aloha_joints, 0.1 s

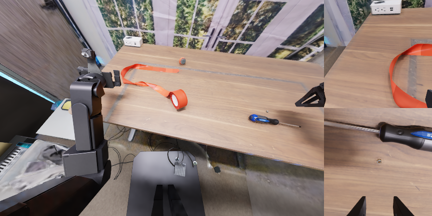R joints -94 99 100 -113 91 17 -74, 391 -500 121, 17 -1 -99, 6 100 0, 26. L joints 9 -13 5 119 7 -2 -57, 578 277 122, 95 6 -30, 2 -99 -14, 99. Torso joints 80. Base. Camera 217 27 400, 50 -1 -86, -1 -100 0
[0.162, -0.223, 0.086, 2.081, 0.114, -0.035, -0.987, 0.99, -1.637, 1.732, 1.743, -1.975, 1.591, 0.305, -1.299, 0.26, 0.080, 0.000, 0.000, 0.000]

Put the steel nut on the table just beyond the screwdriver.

[0.162, -0.223, 0.086, 2.081, 0.114, -0.035, -0.987, 0.99, -1.589, 1.732, 1.706, -1.975, 1.591, 0.305, -1.294, 0.26, 0.080, 0.000, 0.000, -0.001]
